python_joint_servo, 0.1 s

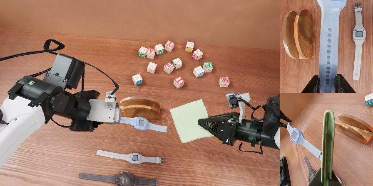R joints -17 94 62 -55 -69 -41, 318 -179 196, 29 89 -36, 58 -46 -67, 5. L joints -15 86 71 -55 26 73, 301 94 195, 19 -50 -84, -98 -1 -22, 16. Camera 40 -17 805, 50 3 -87, 10 -99 2
right.servo_j([-0.298, 1.633, 1.082, -0.967, -1.211, -0.715])
right.gripper.move(0.005)
left.servo_j([-0.266, 1.506, 1.243, -0.961, 0.447, 1.276])
left.gripper.move(0.016)

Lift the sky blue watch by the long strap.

right.servo_j([-0.207, 1.670, 1.191, -1.008, -1.069, -0.844])
right.gripper.move(0.000)
left.gripper.move(0.000)
